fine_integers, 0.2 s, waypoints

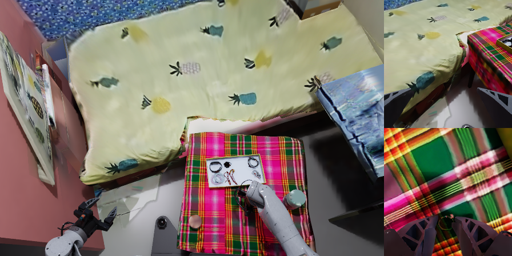R 320 -216 12, 0 0 -100, 89 -45 1, 23. L 255 416 251, 75 -29 -59, -38 -93 -2, 79. Camera 74 46 1357, 44 3 -90, 4 -100 -1
32040,-21604,1224,26722,16414,22,2335,25511,41636,25052,26154,-5313,13401,7879

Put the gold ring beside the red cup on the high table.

32046,-21607,1221,26744,16396,35,1200,25511,41636,25052,26154,-5313,13401,7880
